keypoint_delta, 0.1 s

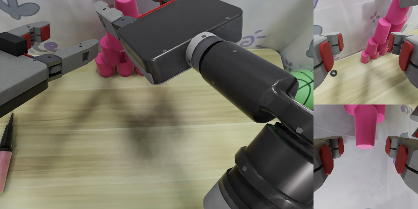R -51 371 345, -43 50 75, -87 0 -50, 100. L -185 434 292, 32 61 72, 92 0 -40, 106. Camera 707, 3 95 30, 100 -3 0

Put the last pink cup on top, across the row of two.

R530481486505512497496510489 L498502500496502502504501497
